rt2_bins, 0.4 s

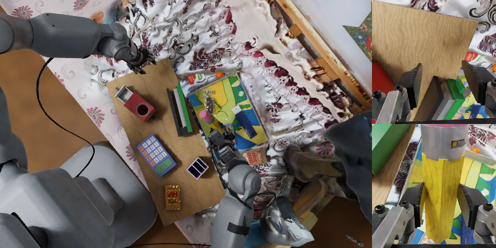R 547 -69 193, 23 60 -77, 97 -3 26, 36. L 488 268 203, 15 -24 -96, 99 0 16, 46. Camera 438 -45 1390, 2 5 -100, 78 -63 -1

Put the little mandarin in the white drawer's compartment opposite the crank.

0 128 128 128 128 128 128 255 159 110 122 127 122 124 136
